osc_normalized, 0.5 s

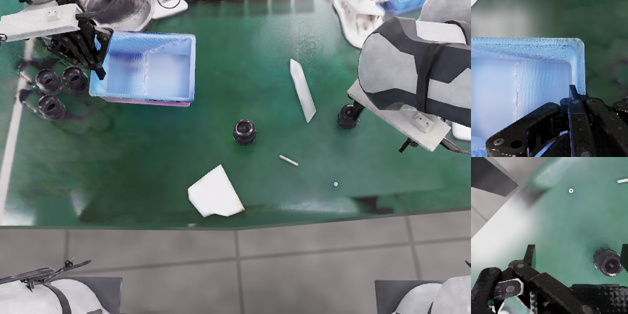R 309 -223 133, -16 13 -98, 62 78 0, 88. L 446 284 102, -37 -22 -90, -2 97 -23, 3. Camera 4 -6 863, 34 3 -94, 1 -100 -3

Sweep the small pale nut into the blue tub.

[0.000, 0.000, 0.000, 0.000, 0.000, 0.000, -1.00, -0.210, -0.070, 0.000, -0.001, -0.001, 0.017, 1.00]
